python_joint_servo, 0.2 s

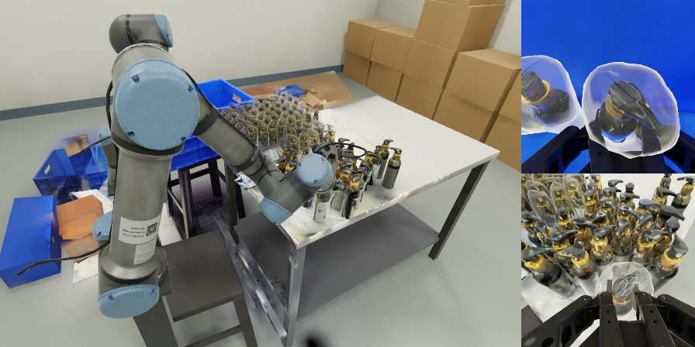R joints -89 -109 -122 -1 120 -34, 603 -234 150, 52 52 -68, 71 -71 0, 24. L joints -19 -128 -104 -76 63 149, 380 585 -49, 25 -66 -71, -94 -35 0, 41. Camera 122 -864 761, 30 74 -59, 93 -38 0
right.servo_j([-1.548, -1.899, -2.135, -0.013, 2.103, -0.590])
right.gripper.move(0.024)
left.servo_j([-0.327, -2.236, -1.810, -1.325, 1.101, 2.602])
left.gripper.move(0.041)

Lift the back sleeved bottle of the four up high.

right.servo_j([-1.547, -1.899, -2.134, -0.015, 2.102, -0.590])
right.gripper.move(0.000)
left.servo_j([-0.326, -2.243, -1.813, -1.315, 1.101, 2.603])
left.gripper.move(0.065)
